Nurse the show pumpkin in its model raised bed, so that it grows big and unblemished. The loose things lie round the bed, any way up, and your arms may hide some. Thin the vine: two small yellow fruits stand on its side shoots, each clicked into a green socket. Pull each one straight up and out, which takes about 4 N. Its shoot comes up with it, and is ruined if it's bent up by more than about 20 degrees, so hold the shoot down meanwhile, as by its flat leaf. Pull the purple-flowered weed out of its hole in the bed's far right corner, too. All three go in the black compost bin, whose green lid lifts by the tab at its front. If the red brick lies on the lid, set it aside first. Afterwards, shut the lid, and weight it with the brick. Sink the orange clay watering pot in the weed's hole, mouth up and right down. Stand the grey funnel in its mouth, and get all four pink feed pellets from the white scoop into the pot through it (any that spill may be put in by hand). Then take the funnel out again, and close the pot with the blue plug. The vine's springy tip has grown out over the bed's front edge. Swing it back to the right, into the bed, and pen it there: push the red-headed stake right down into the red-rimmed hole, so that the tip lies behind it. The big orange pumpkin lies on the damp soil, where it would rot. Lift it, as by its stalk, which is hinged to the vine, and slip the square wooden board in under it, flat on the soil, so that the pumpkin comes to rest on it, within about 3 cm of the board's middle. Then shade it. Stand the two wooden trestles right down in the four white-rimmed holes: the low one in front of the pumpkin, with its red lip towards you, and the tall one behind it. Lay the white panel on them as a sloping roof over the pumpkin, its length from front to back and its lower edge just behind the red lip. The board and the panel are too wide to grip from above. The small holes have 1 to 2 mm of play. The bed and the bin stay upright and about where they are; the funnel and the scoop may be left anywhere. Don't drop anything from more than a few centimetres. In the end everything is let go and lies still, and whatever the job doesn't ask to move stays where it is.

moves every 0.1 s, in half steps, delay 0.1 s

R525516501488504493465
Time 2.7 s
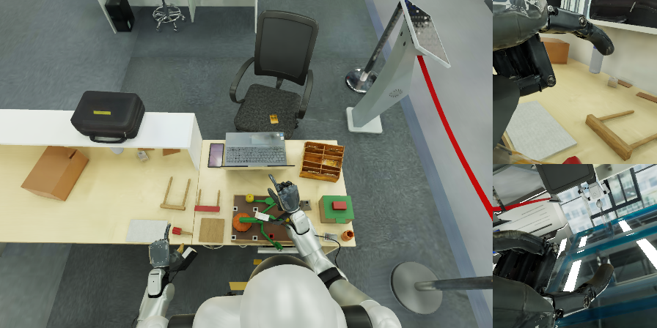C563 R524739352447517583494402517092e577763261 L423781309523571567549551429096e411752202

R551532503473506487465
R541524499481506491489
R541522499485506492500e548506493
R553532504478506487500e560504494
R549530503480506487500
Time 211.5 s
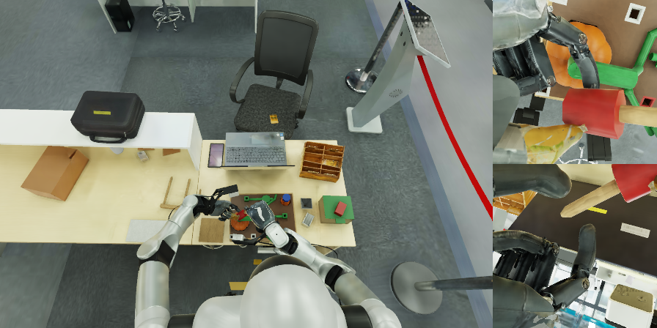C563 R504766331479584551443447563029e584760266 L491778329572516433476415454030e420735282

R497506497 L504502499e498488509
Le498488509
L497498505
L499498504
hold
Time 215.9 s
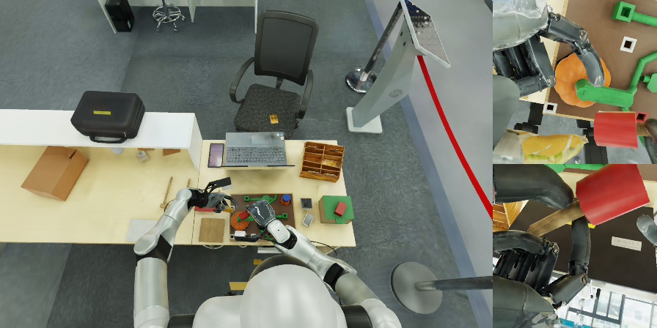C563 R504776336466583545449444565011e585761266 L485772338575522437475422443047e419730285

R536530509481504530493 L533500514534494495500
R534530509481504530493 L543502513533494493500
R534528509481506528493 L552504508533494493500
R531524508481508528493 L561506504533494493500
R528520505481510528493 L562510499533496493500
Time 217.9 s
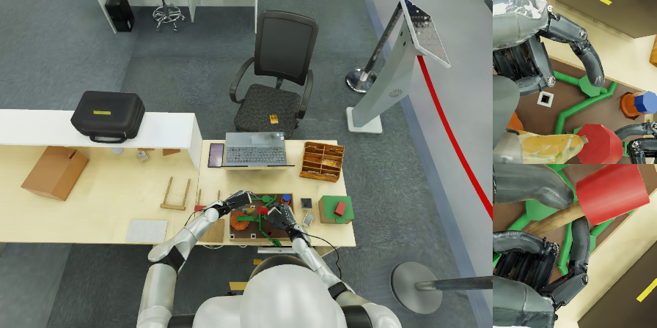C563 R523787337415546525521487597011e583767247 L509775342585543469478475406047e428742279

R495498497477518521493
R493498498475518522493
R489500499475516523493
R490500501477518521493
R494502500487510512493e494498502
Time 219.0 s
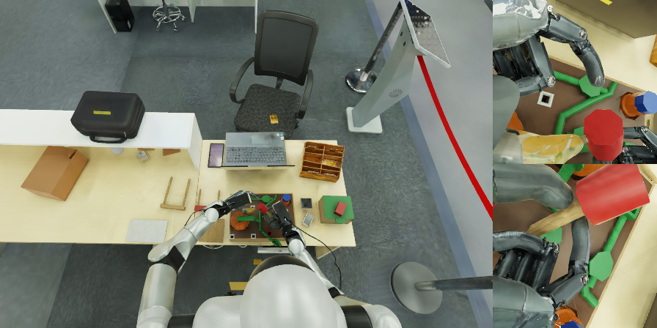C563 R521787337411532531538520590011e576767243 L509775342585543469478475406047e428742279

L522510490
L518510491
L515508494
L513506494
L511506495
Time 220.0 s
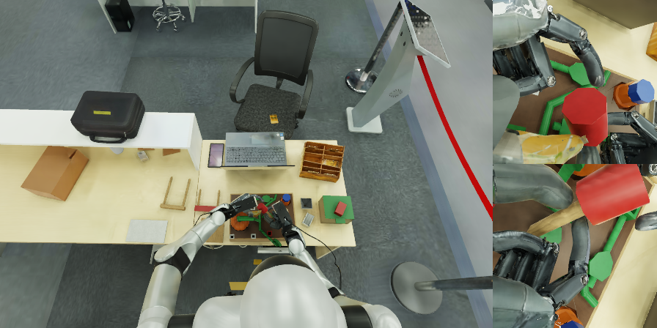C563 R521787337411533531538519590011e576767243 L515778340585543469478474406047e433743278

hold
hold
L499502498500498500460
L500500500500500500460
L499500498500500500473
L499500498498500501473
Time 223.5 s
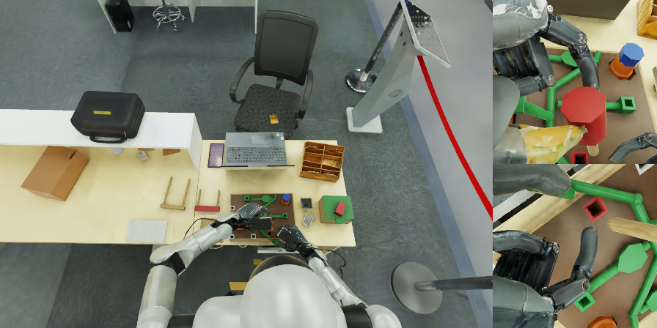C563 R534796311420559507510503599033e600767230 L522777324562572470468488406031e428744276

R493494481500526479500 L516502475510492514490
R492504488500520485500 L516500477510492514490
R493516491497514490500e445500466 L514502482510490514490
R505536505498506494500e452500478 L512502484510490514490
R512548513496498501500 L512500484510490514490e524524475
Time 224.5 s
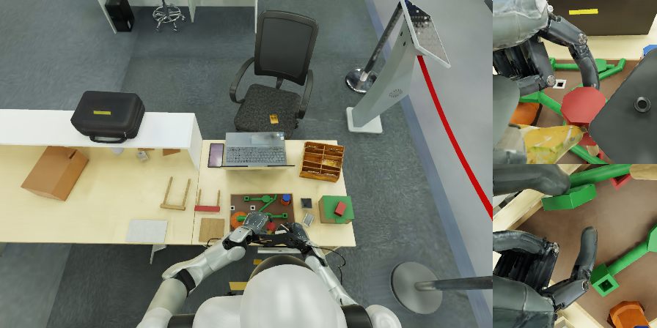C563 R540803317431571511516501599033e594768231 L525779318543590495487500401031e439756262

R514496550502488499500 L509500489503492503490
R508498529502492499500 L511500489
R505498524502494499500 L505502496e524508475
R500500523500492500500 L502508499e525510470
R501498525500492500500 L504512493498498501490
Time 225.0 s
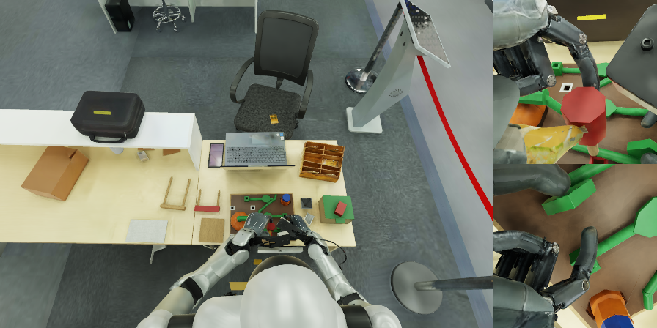C563 R541803324430571505507500600033e595768239 L525780318539592500491503400031e446759254

R500498521 L503510497
R500498516500496500500 L502506499
R499500513 L502504499e517504481
R499500513500496500500 L501504498e520506476
R497500511 L503506495
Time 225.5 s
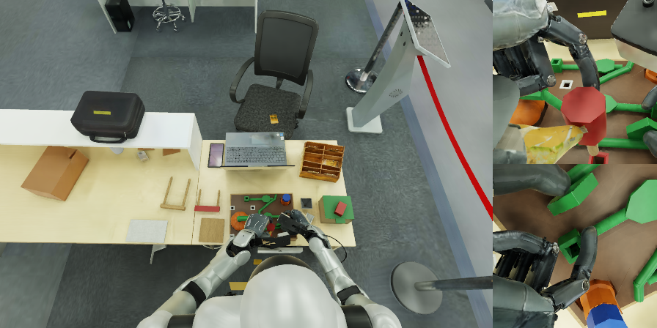C563 R541803330430571501502500600033e595767245 L525782318539592500492503400031e449761250

R499498511500496500500 L501506498
R498500509 L501504502
R499500504
Le510502491
Le509502489
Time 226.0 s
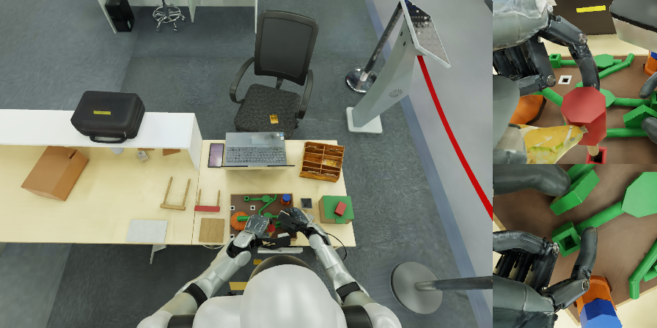C563 R541803332430571500500500600033e595766248 L526783317539592499492503400031e450761249

hold
hold
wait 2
L498504501
L498512501
L496516501
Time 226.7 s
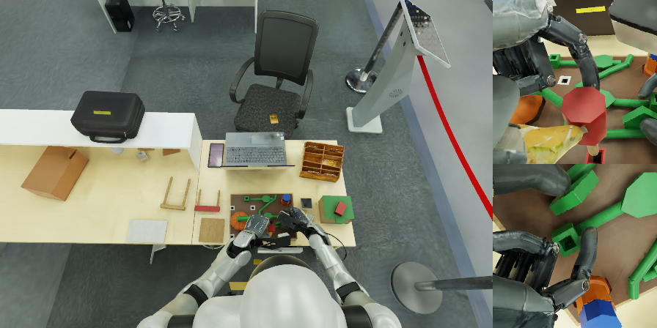C563 R541803332430571500500500600033e595766248 L526784317539592499492503400031e451761247

L496518501502500499490
L496520501
L498526499e507502488
L499528498e507502490
L501528496
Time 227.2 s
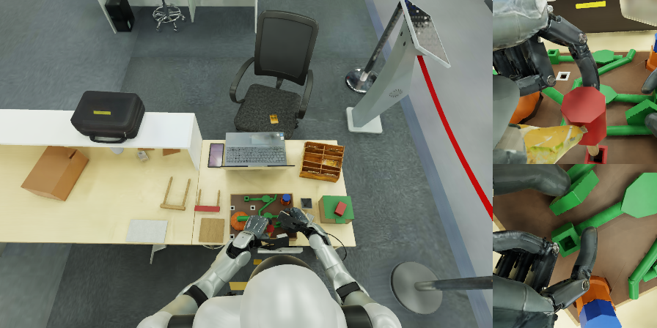C563 R541803332430571500500500600033e595766248 L525788318539592500491504400031e451761246

L499526498
L498516501
L498514501
L500514500
L499514498
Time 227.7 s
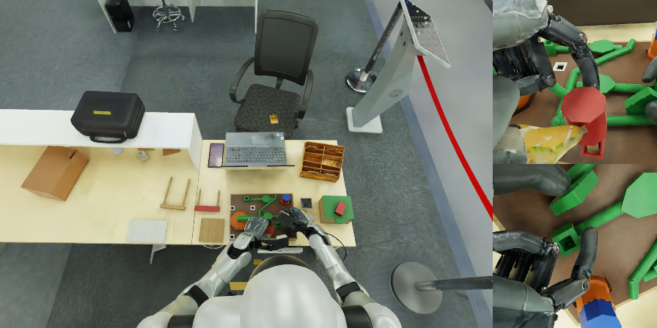C563 R541803332430571500500500600033e595766248 L526793317540591500492503400031e452761246

L499514498
L498514501
L498514501
L500510500
L499508498
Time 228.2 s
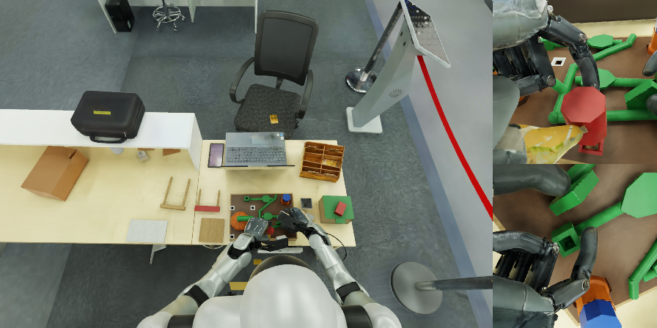C563 R541803332430571500500500600033e595766248 L526795318541591500492504400031e452761246

L498508499
L498508499
L498508499
L498506499
L496506499
L496506499
L498506499
L498506499
L496506499
L496506499
L496506499
L496506499
L496506501499500502540
L498506501499500502540
L498504499501500502539
L502492501501500498515
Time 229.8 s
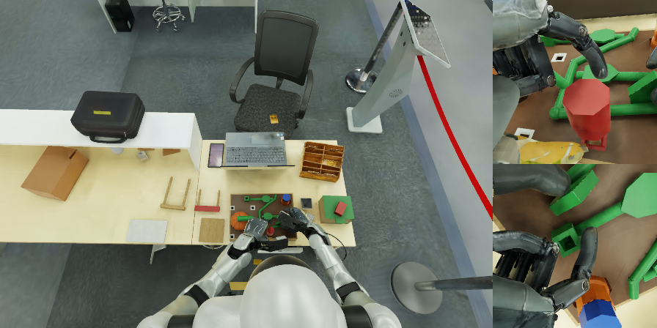C563 R541803332430571500500500600033e595766248 L525797317539592499492503400060e452761246

L504494501501500498507
L504496499
hold
hold
L496470499498500499500
L487440499496502499500
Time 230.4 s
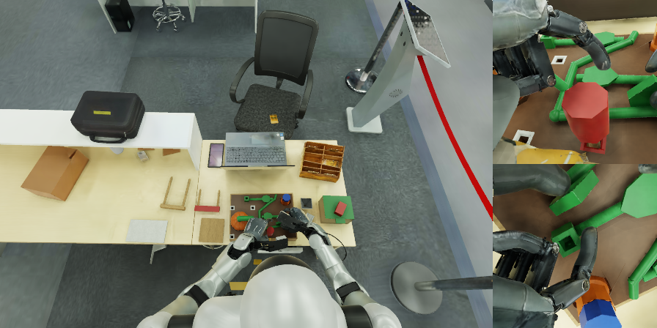C563 R541803332430571500500500600033e595766248 L525795317540592499492503400071e451761246

L485444504
L478454512486506496500
L472452518473512491500
L453458538473510491500
L442472545473510493500
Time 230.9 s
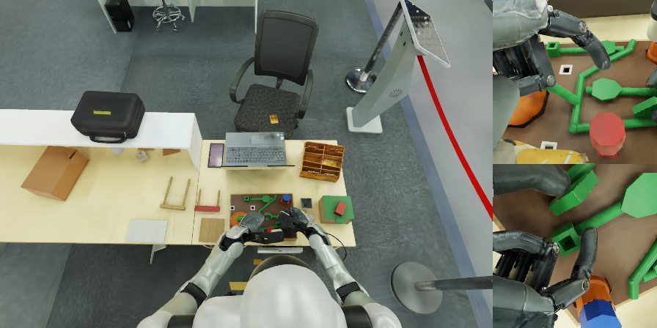C563 R541803332430571500500500600033e595766248 L520783318543588482484488402071e449760250

L458486535484506496500
L457496533489502497500
L445508532482502497500
L429510543481500499500
L458504528490500501500
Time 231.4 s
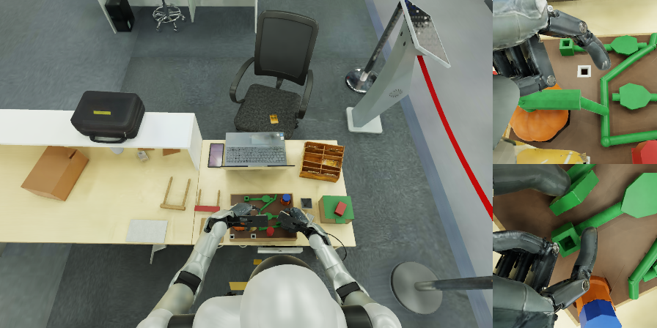C563 R541803332430571500500500600033e595766248 L508781326546581464478471407072e444757260

L457508524492498502500
L444516522487498499500
L428522531488494501500
L454512521494496502500
L456514514494494502500
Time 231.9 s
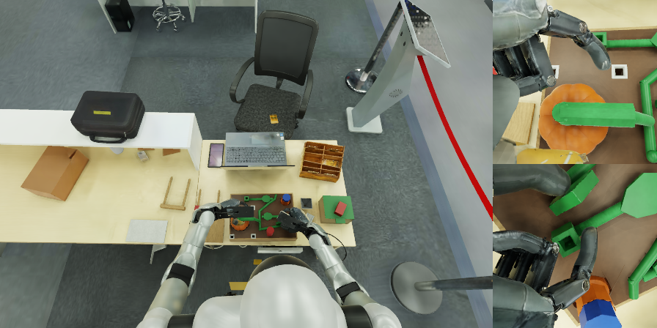C563 R541803332430571500500500600033e595766248 L495785332547577457480462410072e438754265

L444522514490494503500
L428528516489492505500
L454514513495494504500
L455518509495492504500
L443526505493490504500
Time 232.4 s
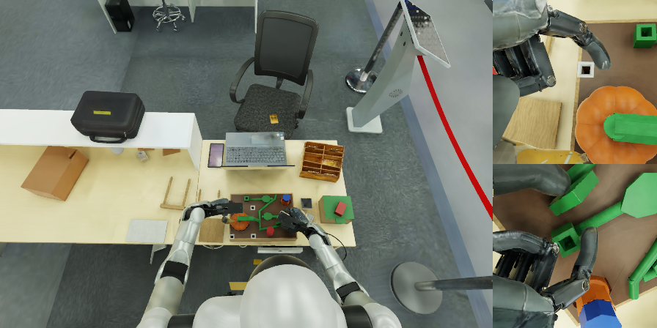C563 R541803332430571500500500600033e595766248 L483790334547575454485456412072e432753267

L429532505491486507500
L455520502495490505500
R500500479500506500500 L458524497496488507500e474502489
R501500458500512500500 L448534494496484507500e472504481
R501504446500514500500 L431544492495482512500
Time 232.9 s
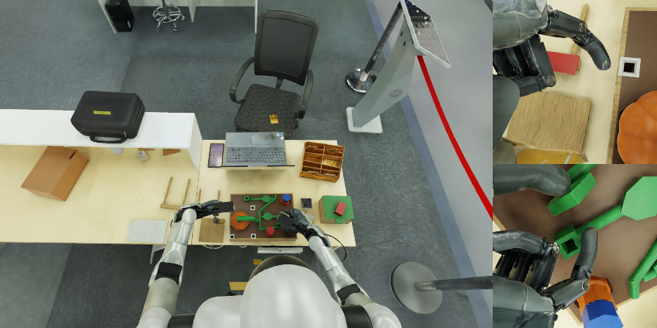C563 R541802329429571502503500600033e595767245 L471796335548575455496451413072e427753265

R500502454500514500500 L441544489496478514500
R497502468498510501500 L453542488498476515500
R495500476498508501500 L467538486497480513500
R499500488 L483522492498490507500
R501488496 L493514496499492504500
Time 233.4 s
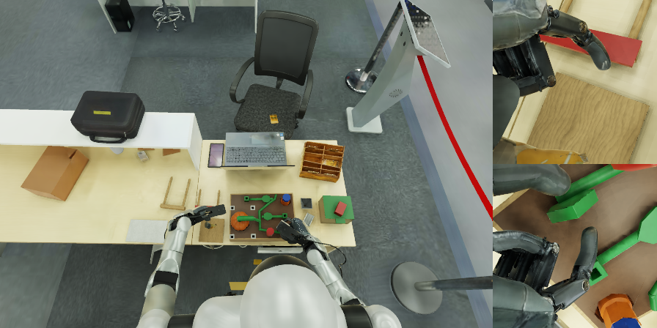C563 R541802321430571508512500599033e594768234 L459806332546580461517449416072e424756258

R502478499 L494514500502490506500
R500476500 L495516497501490504500
R502482499e485502492 L497514497499492504500e522510490
R504486499e483502490 L498512499499494504500e523508492
R500488500 L506508498500496500500
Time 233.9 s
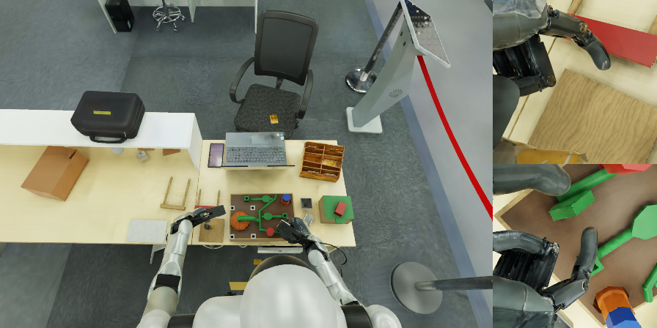C563 R540797320430571508512500599033e593768233 L456810332545582465526451417072e427757256

R502490501 L499506498501496502500
R502490499 L496508499501494502500
R502490499 L498508501501494502500
R502492499e479502491 L498508499e521506494
R502496501e479502493 L498504499e517504495
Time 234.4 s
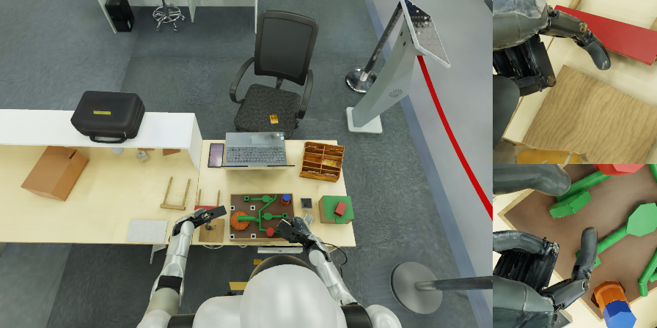C563 R540795320430571509512500599033e592768232 L457811332545583467529451418072e428758255

L508502498
hold
hold
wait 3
L499508498501498502500
L499518498
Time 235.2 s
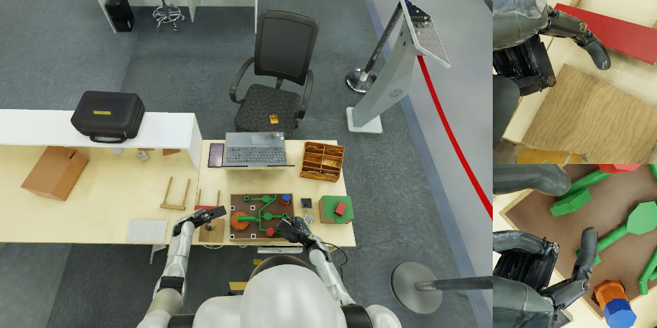C563 R541794320430571509512500599033e590768231 L456812332545583468531452418072e431759254

L501524498
L499522498
L500516494
L499514488
L497510474
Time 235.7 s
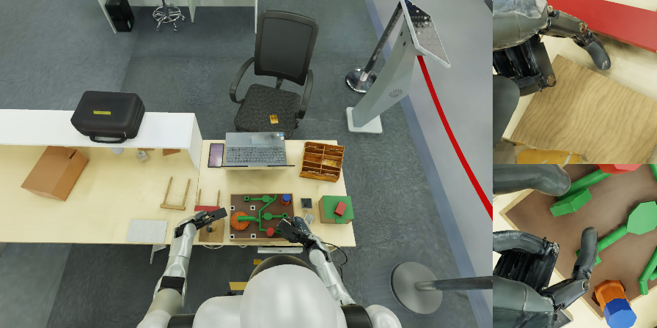C563 R541794320430571509512500599033e590768231 L457817331545583468531452418072e431759253

L498504463e510514462
L496504455e513516457
L502504456
L500504456
L498504457
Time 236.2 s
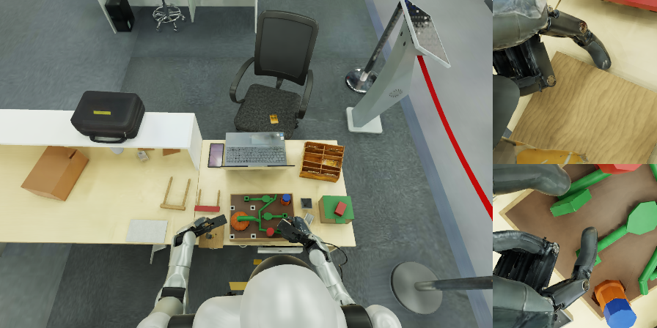C563 R541794320430571509512500599033e590768231 L457817322545584468531452418072e433762245

L495498476
L495492497
L495466504e521502500
L497442505e531502500
L505460505
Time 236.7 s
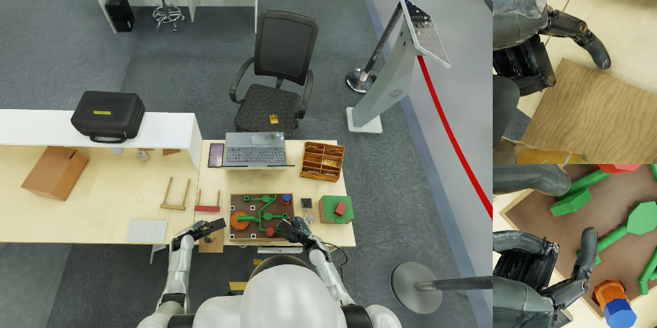C563 R541794320430571509512500599033e590768231 L456815318544584467531451418072e434763241

L504488501
hold
hold
hold
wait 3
L499492496500496485460
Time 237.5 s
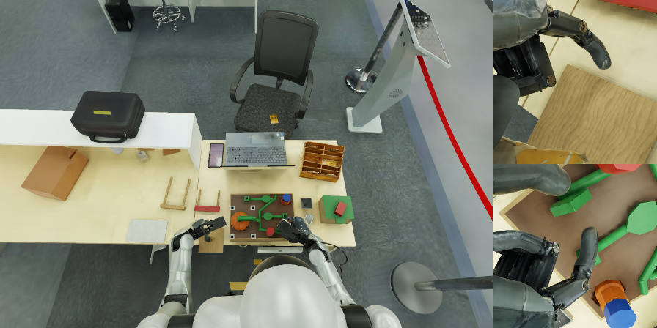C563 R541794320430571509512500599033e590768231 L456810319544584468531452418072e436763240

L496482493501490473460
L490482480500488469475
L491484469499488467493
L486486458500486469500
L484484450500486469500
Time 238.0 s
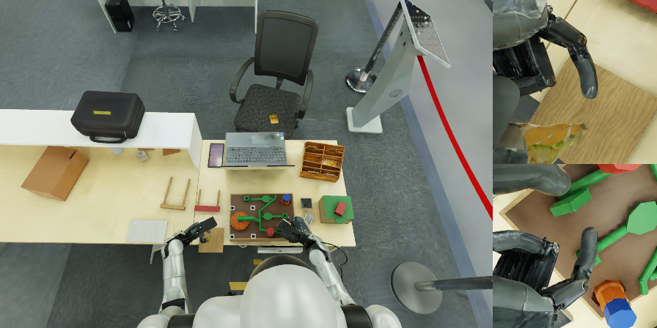C563 R541794320430571509512500599033e590768231 L455805314567569474526445420026e436764235

L482486443495484468500
L477488440493484469500
L475492441493482469500e490496441
L473494439494482471500e482494436
L464504439489482474500
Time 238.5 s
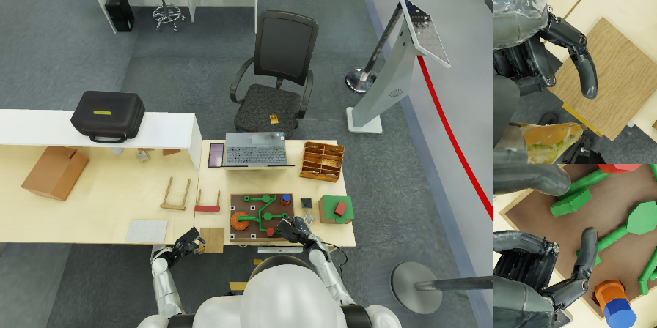C563 R541794320430571509512500599033e590768231 L451800303587547483519437425026e437764223

L464508446487480475500
L467514457485478475500e476490459
L469518465485478475500e465488462
L463530473480482479500
L465534485478480479500
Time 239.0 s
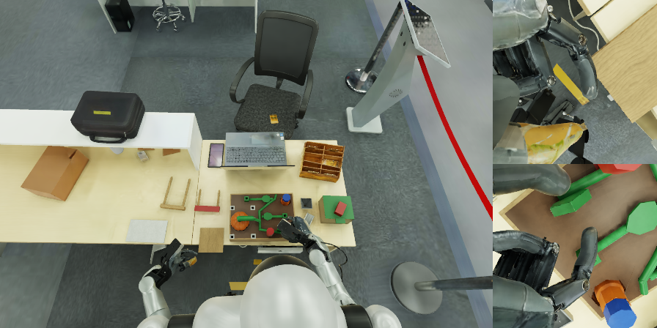C563 R541794320430571509512500599033e590768231 L442801291597523497515426435026e433762211

L471536506478478481500
L474538518477478484500e469498515
L479540531477480486500e465500522
L479546531472484489500
L490538540472482489500
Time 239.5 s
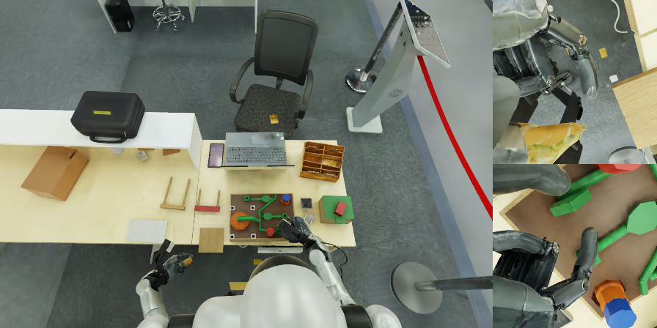C563 R541794320430571509512500599033e590768231 L435813292599506515512410459026e428762215

L497530540477484492500e457494524
L496522524484492496500
L493518519484494500500
L504516522482492497500
L500516515484494500500
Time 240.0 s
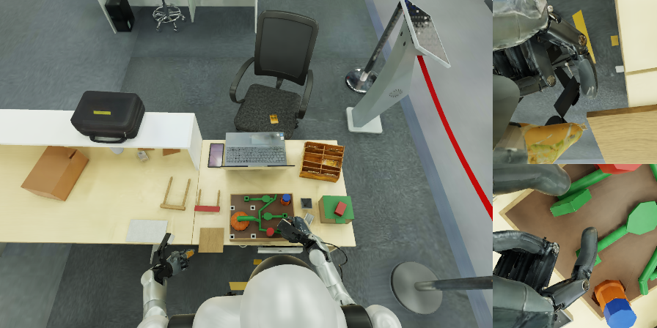C563 R541794320430571509512500599033e590768231 L435819300597502526508403478026e420761220

L497514513485494500500
L501508510487496499500
L501506510488496501500
L502504508490496501500
L505502509490496501500
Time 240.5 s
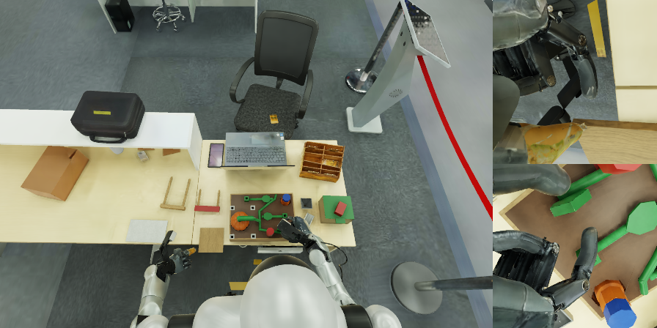C563 R541794320430571509512500599033e590768231 L437822302595504531508401491026e413759223

L507502509490496501500
L502500508492498500500
L499500504e482492509
L497500503
L497500503
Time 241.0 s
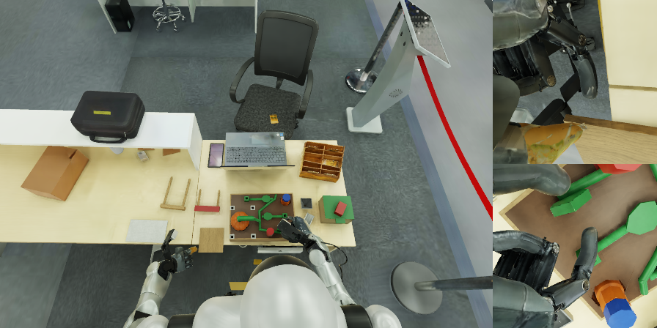C563 R541794320430571509512500599034e590768231 L438823303594506533507400498026e409757225

hold
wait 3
L509500502
L516500504
L519498503
L518498503e482492509
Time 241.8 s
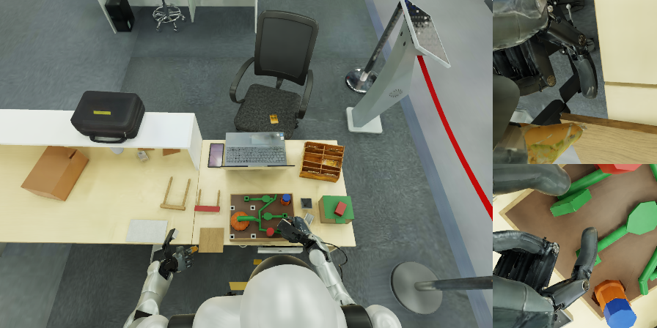C563 R541794320430571509512500599034e590768231 L439823304594507533508400498026e409757226

L515498502e477488513
L505498505
L508496506
L513498503
L511498501e481490514
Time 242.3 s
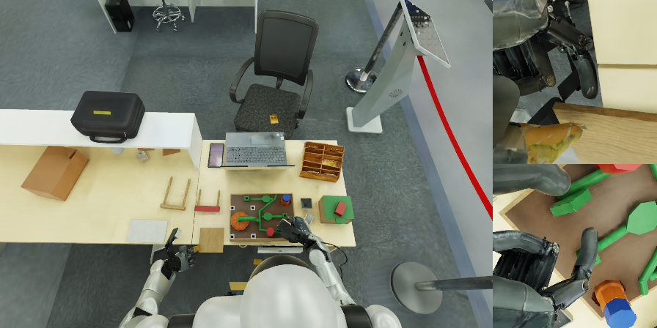C563 R541794320430571509512500599034e590768231 L442822304594507533508400498026e406756227

L507498502e478488512
L493498504
L497498503
hold
hold
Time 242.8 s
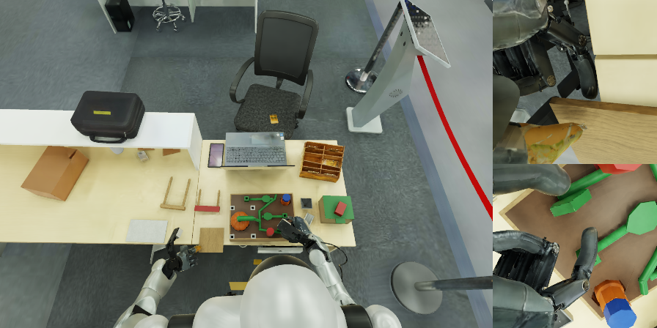C563 R541794320430571509512500599034e590768231 L444822304594506533507400498026e404755229

L500500500500500500476
L500500500500500500476
hold
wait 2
L500476500
L500450500
